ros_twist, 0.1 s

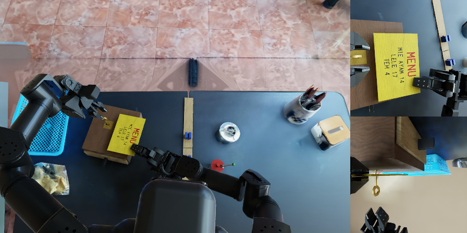R 376 196 111, 37 93 -6, 1 6 100, 2. L 485 336 216, -14 -51 -85, -97 25 1, 25. Camera 40 -1 1257, 40 2 -92, 8 -100 1

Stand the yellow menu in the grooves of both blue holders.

right_twist: {linear: {x: 0.003, y: -0.073, z: 0.117}, angular: {x: -0.73, y: 0.06, z: 0.06}}
right_gripper: {position: 0.000}
left_twist: {linear: {x: 0.000, y: 0.000, z: 0.000}, angular: {x: 0.00, y: 0.00, z: 0.00}}
left_gripper: {position: 0.025}
